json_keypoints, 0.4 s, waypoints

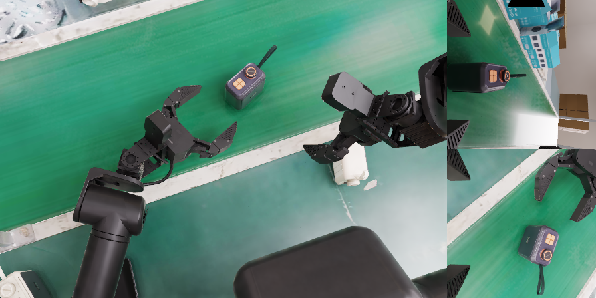R 331 -191 132, 33 35 -88, 74 -68 1, 108. L 453 -39 76, 41 -87 -27, -91 -42 0, 108. Camera 150 63 973, 22 -8 -97, -32 -95 0
{"right": {"points": [292.1, -232.8, 237.2, 284.1, -148.2, 131.1, 378.4, -234.4, 132.2]}, "left": {"points": [404.6, 65.9, 108.7, 395.2, -65.6, 75.6, 511.2, -11.8, 75.9]}}

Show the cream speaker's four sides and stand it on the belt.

{"right": {"points": [251.5, -231.4, 240.8, 264.6, -159.6, 126.1, 301.7, -281.9, 124.9]}, "left": {"points": [404.4, 65.8, 108.8, 395.4, -65.6, 75.6, 510.9, -11.8, 76.0]}}
